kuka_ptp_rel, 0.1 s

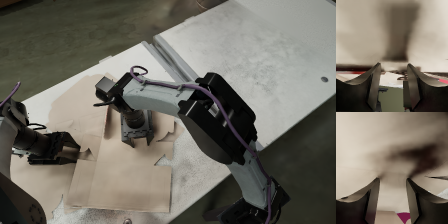R joints 23 127 94 -59 0 48, 346 -53 18, -2 0 -100, -42 -91 1, 43. L joints -2 143 119 -75 13 -56, 422 144 19, -15 -22 -96, 81 -58 1, 43. Camera 99 -1 685, 39 -25 -89, -54 -84 0

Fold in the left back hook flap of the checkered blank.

R: GRIP(43.2)
L: PTP_REL {A1 0.00, A2 0.18, A3 0.29, A4 -0.15, A5 0.05, A6 -0.01}
